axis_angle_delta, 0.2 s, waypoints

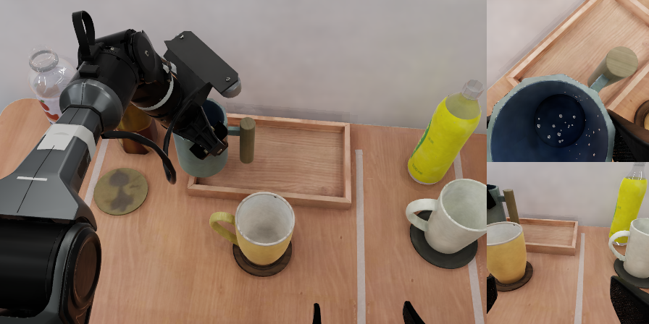R 175 -123 131, 93 14 -34, 15 -99 1, 100. L 421 115 127, 33 -27 -91, -67 -75 -2, 82. Camera 2 -6 703, 54 8 -84, 14 -99 0

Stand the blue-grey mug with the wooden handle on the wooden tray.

left position: 0.7 -3.7 -2.6; rotation: -0.07 0.12 -0.99 6.9; gripper: 4.0
